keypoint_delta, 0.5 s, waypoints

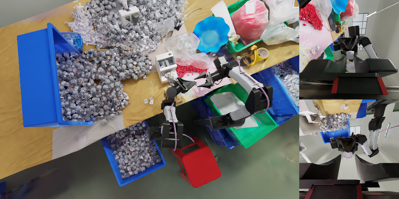R 300 907 257, -89 32 -32, 31 -8 -95, 49. L 274 905 253, 77 2 64, 1 -100 2, 24. Camera 1117, 0 99 16, 100 0 0

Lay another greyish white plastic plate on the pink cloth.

R500500500509498475492502526 L500500499501510500501489501
